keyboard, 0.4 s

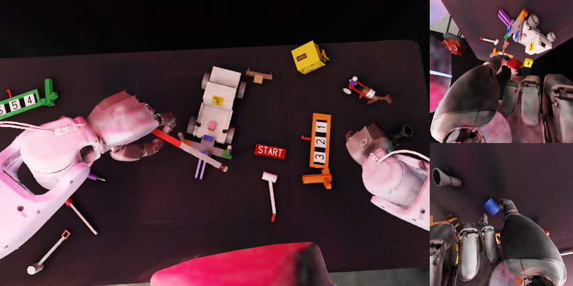R 377 913 169, 49 86 11, 23 -1 -97, 47, tips -56 -60 201, -53 -118 202, -28 -75 101, -8 -76 93, 11 -84 84. L -98 713 163, 37 93 3, 44 -21 87, 10, tips -44 86 191, -43 104 190, -28 79 97, -7 80 91, 12 87 82. Camera 946, 0 98 20, 100 0 0

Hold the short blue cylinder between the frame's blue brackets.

R> d1 f6 w1 x1 L> x10
